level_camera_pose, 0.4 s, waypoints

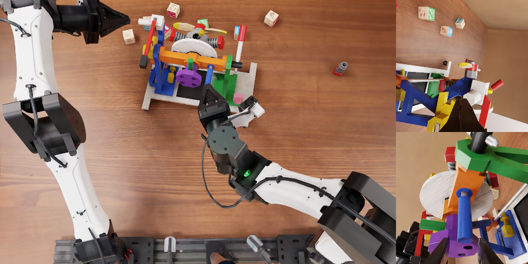R 19 702 316, -22 17 96, 23 97 -12, 24. L -180 666 486, 86 41 31, 39 -91 14, 0. Camera 886, -1 95 30, 100 1 0
R505675329478517596523597488024 L455666371586541531539409514000

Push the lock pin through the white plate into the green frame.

R503676328477518596523597488024
